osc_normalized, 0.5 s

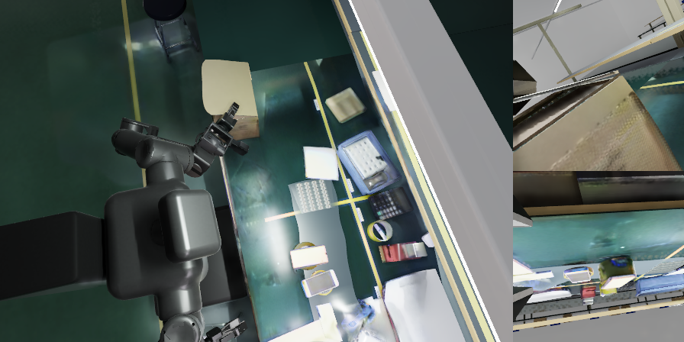R 96 -307 82, 91 24 -34, 37 -9 93, 58. L 241 484 241, 53 82 -24, -54 10 -84, 0. Camera 197 -114 1213, 7 31 -95, 98 -22 0

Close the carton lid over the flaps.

[0.000, 0.000, 0.000, 0.000, 0.000, 0.000, -0.10, -0.130, 0.015, -0.056, 0.000, 0.000, 0.000, 1.00]
